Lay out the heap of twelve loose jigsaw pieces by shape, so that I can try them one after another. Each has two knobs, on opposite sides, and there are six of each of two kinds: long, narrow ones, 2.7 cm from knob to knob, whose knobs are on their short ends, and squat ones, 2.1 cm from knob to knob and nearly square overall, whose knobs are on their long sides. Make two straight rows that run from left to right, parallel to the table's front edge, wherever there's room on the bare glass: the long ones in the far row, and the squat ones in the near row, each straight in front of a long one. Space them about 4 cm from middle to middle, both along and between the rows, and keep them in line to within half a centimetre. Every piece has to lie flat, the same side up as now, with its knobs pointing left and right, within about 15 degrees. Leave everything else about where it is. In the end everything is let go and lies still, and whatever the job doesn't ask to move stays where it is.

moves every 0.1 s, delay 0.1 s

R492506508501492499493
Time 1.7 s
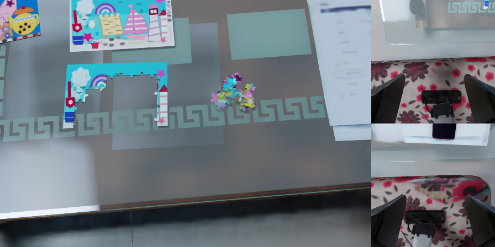C572 R573609286497588548600499507087 L402609276498587550600499506087

R484512516503484498493
R472521527505472497486
R463524535507464497490
R456529537507459497482
R452535537506456497487
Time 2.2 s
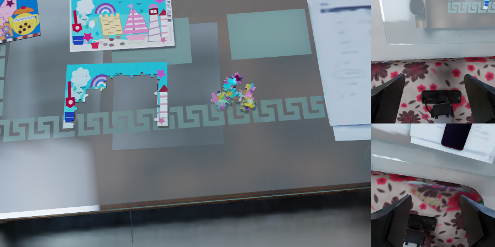C572 R564618293486587547593495537066 L402609276498587550600499506087

R448543535503454497479
R447547534501453497486
R445549532500452498478
R445550529499452498485
R446551525497452498482
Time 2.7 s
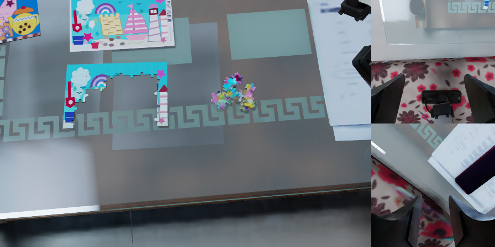C572 R544638305469590529558494581031 L402609276498587550600499506087

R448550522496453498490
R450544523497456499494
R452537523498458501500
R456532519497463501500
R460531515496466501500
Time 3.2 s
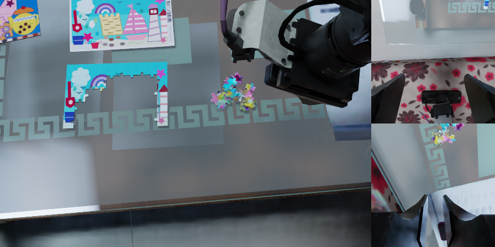C572 R528658315464593508513497599022 L402609276498587550600499506087

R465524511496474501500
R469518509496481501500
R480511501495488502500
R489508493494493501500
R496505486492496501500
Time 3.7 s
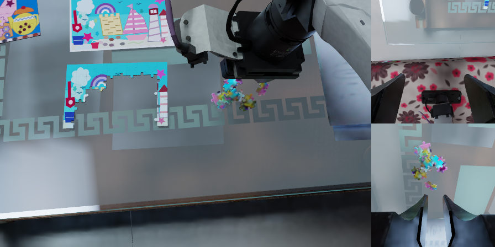C572 R516667324464593501487494599022 L402609276498587550600499506087

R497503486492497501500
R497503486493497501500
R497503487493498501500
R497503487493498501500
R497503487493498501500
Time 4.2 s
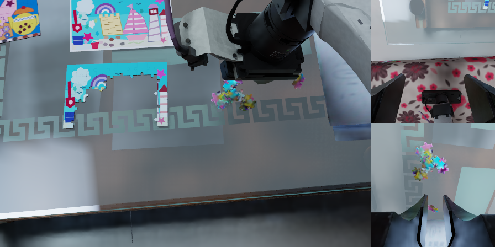C572 R516667324464593500486495599022 L402609276498587550600499506087

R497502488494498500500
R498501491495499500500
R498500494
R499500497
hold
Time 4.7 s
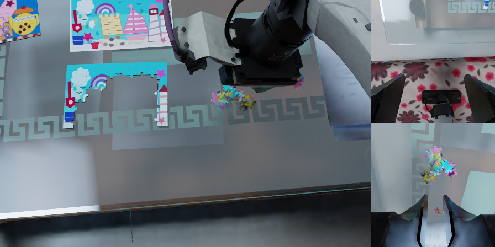C572 R515668321463593494484500599022 L402609276498587550600499506087

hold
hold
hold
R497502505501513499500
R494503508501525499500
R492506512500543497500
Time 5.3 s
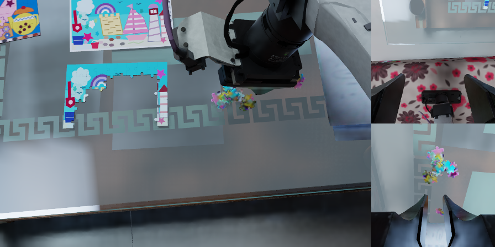C572 R514668321463593494491503600022 L402609276498587550600499506087

R492508515500556496500
R493503515502560495500
R494499514503559495500
R494495513505553496500
R493490513506547496500
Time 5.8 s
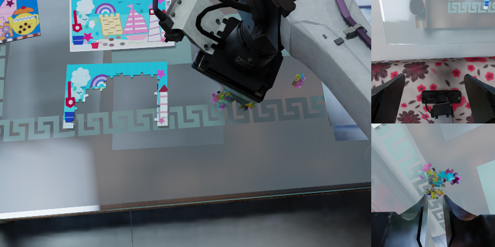C572 R510674320471595507548508587022 L402609276498587550600499506087

R494492512506535497500
R494495512506525498500
R498498513506516498500
R501502514506511498500
R502502515506508498500
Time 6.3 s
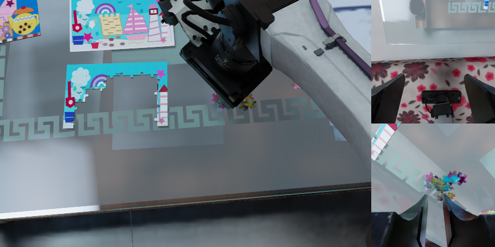C572 R507674319476596511569509572022 L402609276498587550600499506087

R502502515507506498500
R502502515507505498500
R502500515507505499500
R502500514506504499500
R502501513506504499500
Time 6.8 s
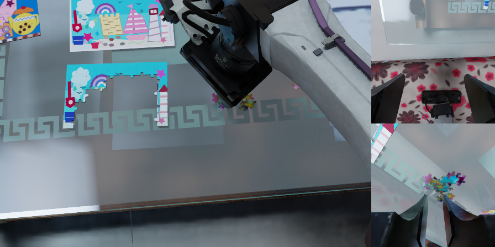C572 R507674319477596512571508570022 L402609276498587550600499506087

R502501512505504499500
R502501508504503499500
R502501504
R502501501
R502502498
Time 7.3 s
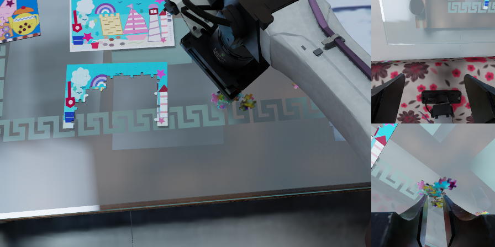C572 R507674323478596519573503568022 L402609276498587550600499506087

R502502498
R502501498
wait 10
R500503498499499499500
R501507498
R501510497498499498500
R502512498497500498500
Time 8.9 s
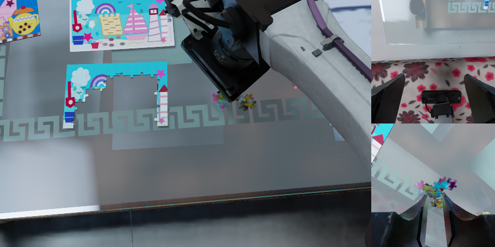C572 R507675322479596518573503568022 L402609276498587550600499506087

R501510500
R501510499
R500508500
R500507500
R500507500
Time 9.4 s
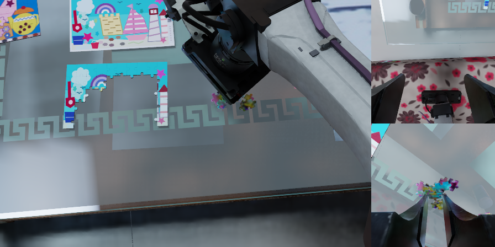C572 R507677322479596517573504568022 L402609276498587550600499506087

R500507500
R500506500
R500503501
hold
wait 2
R500501501500500500488
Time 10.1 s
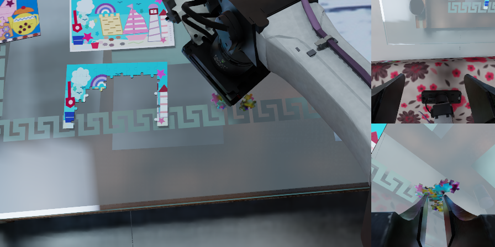C572 R507678322480597516573504568022 L402609276498587550600499506087

R500501501500500500488
R500501500500500500492
R500501500500499500495
R500501500500499500495
R500501500500500500495
R499495501501499501504
R499490502502499501500
R498482503504500502500
R498474504506500503500
R498475504505500503500
R498475504505500503500
R498475504505500503500
R498475504505500503500
R498475504505500503500
R498476503505500503500
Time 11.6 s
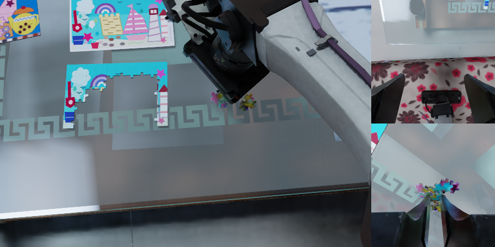C572 R507678322480597516573504568015 L402609276498587550600499506087

R497477503505499503500
R498482503504500502500
R499492501
hold
R501506498
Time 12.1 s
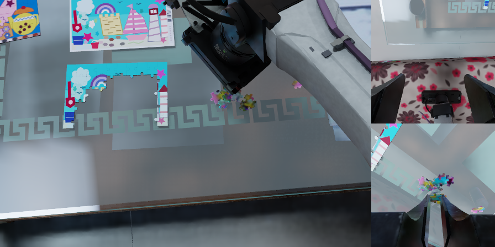C572 R506670323477595522573502568015 L402609276498587550600499506087

R502506498
R501505498
R501505498
R501505498
R501505498
R501505498
R501505498
R501505498
R492502486500486498500
R484498474502473497500
R472495455503456494500
R460486444505444495500
R453481441505442496500
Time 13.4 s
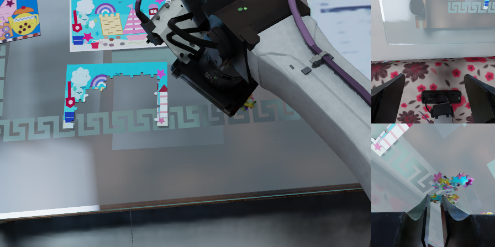C572 R501674312479597513547498588015 L402609276498587550600499506087

R454485439503446497500
R461495445500458497500
R469505451498469496500
R483510468496481497500
R495515482495490497500
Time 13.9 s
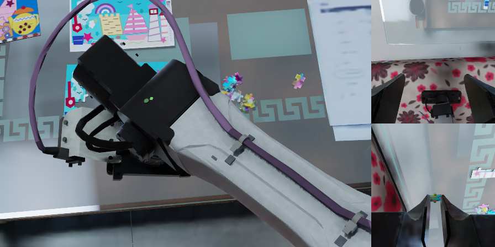C572 R485672293479598505498494600015 L402609276498587550600499506087

R503520490494495496500
R506525492493498495500
R506523492493499495500
R505519493494499496500
R504513494495499498500
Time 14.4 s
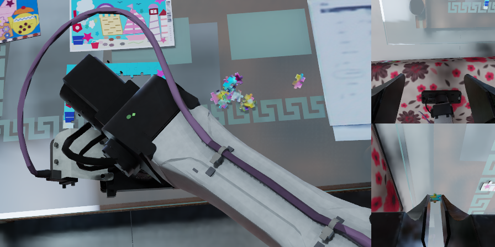C572 R484675291481598502492496600015 L402609276498587550600499506087

R504510494496499498500
R504510494496499498500
R503510494496499498500
R503510495496499498500
R503508495496499499500
R502505496
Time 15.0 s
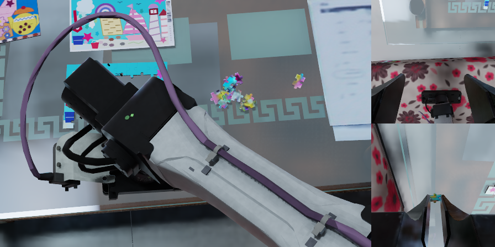C572 R484678290483599499491499600015 L402609276498587550600499506087

R501501498
hold
hold
hold
hold
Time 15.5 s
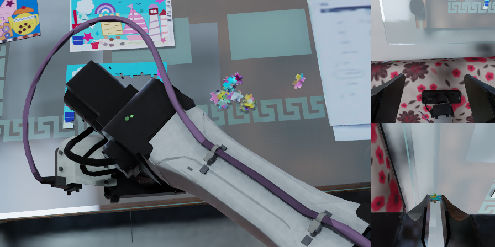C572 R485678289483598498491501600015 L402609276498587550600499506087

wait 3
R500499501501500500514
R500499501501500500512
R500499501501500500508
hold
hold
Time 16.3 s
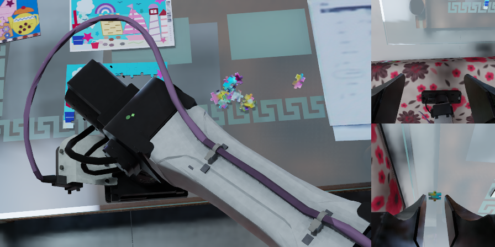C572 R485678289483598498491501600027 L402609276498587550600499506087

hold
R498490502502500502500
R497481503504500504500
R496473504505500505500
R495466504507500507500
R506468514506493507500
R517474523505485507500
R535482534502476506495
R547488539500470506495
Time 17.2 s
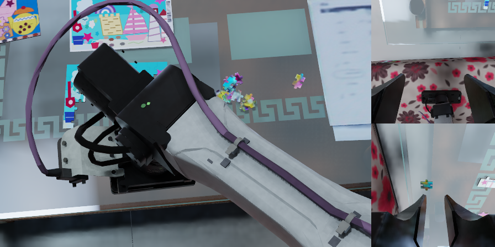C572 R488674294479598500484497599026 L402609276498587550600499506087

R552489541500472505495
R550489541500476505500
R537492539501485505500
R526496540502492505500
R512506523499495503500
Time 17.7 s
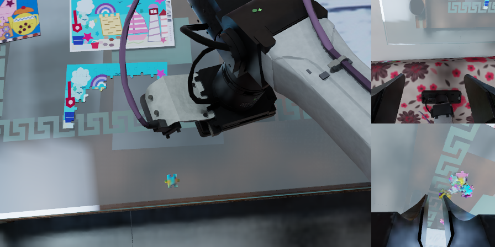C572 R510672313476597496464495593020 L402609276498587550600499506087

R502510508497496501500
R495506499497496501500
R492500499499497502500
R491496500500498502500
R491495500
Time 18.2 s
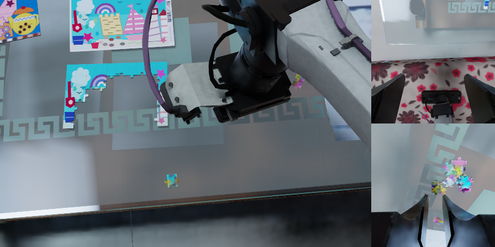C572 R515676317477597493462497593020 L402609276498587550600499506087

R492495501
R492495501
R493497500
R495499498
R496501497
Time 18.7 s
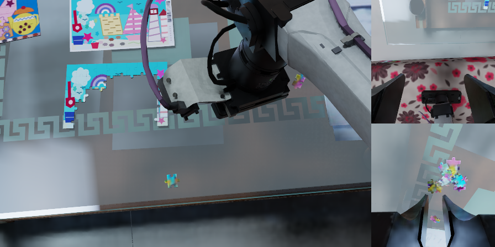C572 R513674317475597494462496592020 L402609276498587550600499506087

R497501498
hold
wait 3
R499504499499499500500
R498508498498498499500
R498511497498499499500
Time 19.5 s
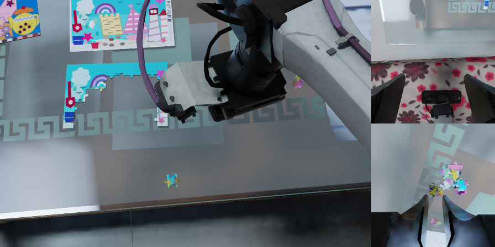C572 R512675317475597492461497592020 L402609276498587550600499506087

R499512497497499498500
R500509497
R501507498
R501504499
R501502499
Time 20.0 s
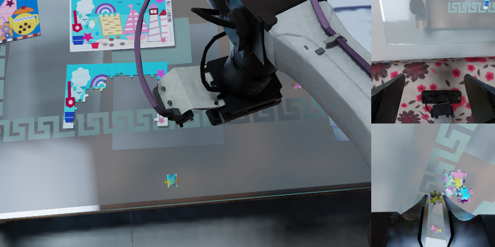C572 R512678316476597490460500592020 L402609276498587550600499506087

R501502499
R501502499
R501502499
R501502499
R501502499
R501502499
R501502499
R501502499
R501502499
R501502499
R501502499
R501502499500500500486
R501502499500500500486
R501502499500500500493
R501502499
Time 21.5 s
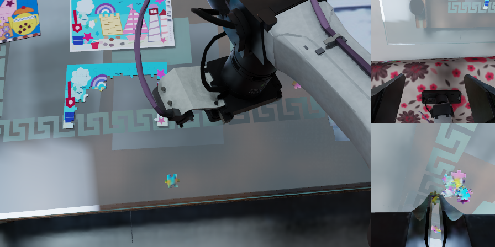C572 R512678316476597490460500591010 L402609276498587550600499506087

R501502499
R501502499
R501496499501500500504
R500491500502500501500
R500483502504500502500
R499475503505500503500
R499475503505501503500
R499476503505501502500
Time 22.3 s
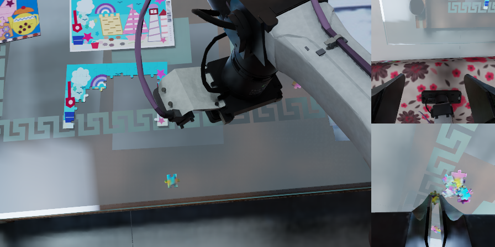C572 R512678316476597490459499591010 L402609276498587550600499506087

R499476503505501502500
R499476503505501502500
R499476503505501503500
R499476503505501502500
R498478504505500502500
R499485503503500502500
R500494502
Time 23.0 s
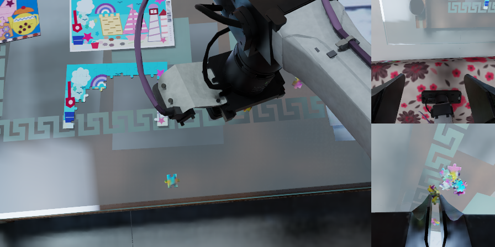C572 R512673317474596494459494591010 L402609276498587550600499506087

hold
hold
R499499502
R499499502
R499499503
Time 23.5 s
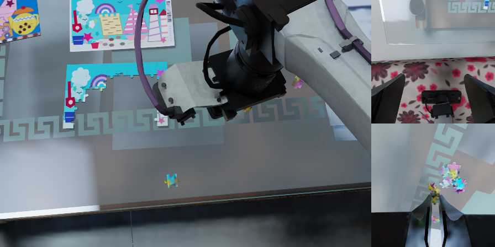C572 R512672316474596494459495591010 L402609276498587550600499506087

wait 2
R500503500
R501503500
R501503499
R488501494500508500500
R476499489500515501500
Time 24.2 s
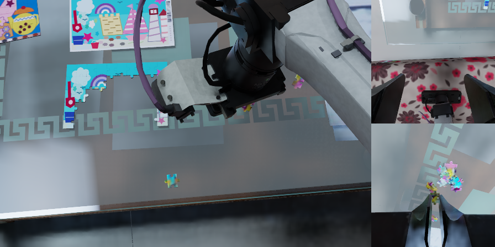C572 R511671317474596495460494591010 L402609276498587550600499506087

R460498480500524501500
R448496474501531502500
R446497470501529502500
R448496471501526502500
R457502478502517501500
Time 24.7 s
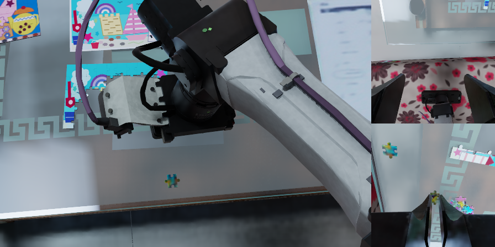C572 R492672303473596495483500599010 L402609276498587550600499506087

R464509483502511500500
R479516494501507498500
R490524502501505497500
R497523508501505497500
R499520509502504497500
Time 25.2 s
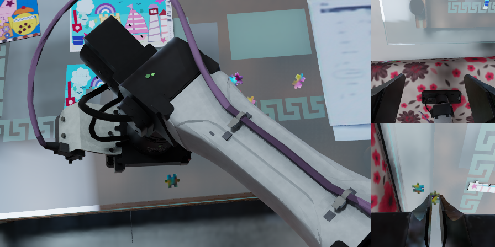C572 R484674296473596494489503599010 L402609276498587550600499506087

R499514510503503498500
R498511510503503498500
R498511510503502499500
R498511510503502499500
R499510508503502499500
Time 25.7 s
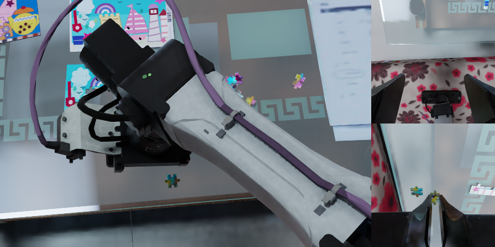C572 R483676297474597495491503600010 L402609276498587550600499506087

R499507506
R500504503
R501502501
R502502499
R502502497
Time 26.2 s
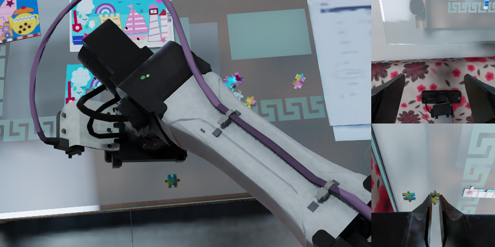C572 R483677299474597498492500600010 L402609276498587550600499506087

R502503497
R502503497
R502502497
R501501498
hold
hold
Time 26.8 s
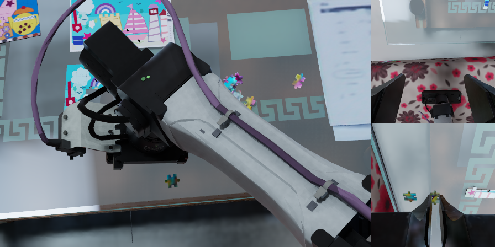C572 R483678298475597497492501600010 L402609276498587550600499506087

hold
R501500501
R501500504
R501500503
R501500503
R500498504
R500498504
R500498504
R500497504
R499497504
R499497504
R499497503
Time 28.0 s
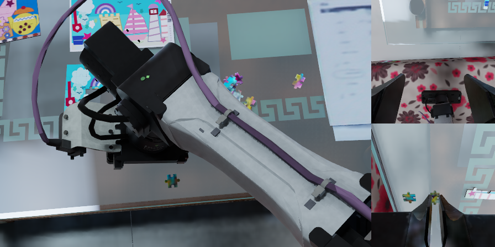C572 R483678299475597498493501600010 L402609276498587550600499506087

R500498502
R499498500
hold
hold
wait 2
R500500499500500500514
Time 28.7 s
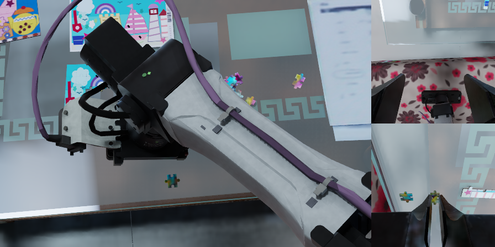C572 R483678300474597498493500600010 L402609276498587550600499506087

R500500499500500500511
R500500499500500500508
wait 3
R499491500502500502500
R498482501504500503500
R497474502505500505500
R497466503506500506500
R503467509506513506500
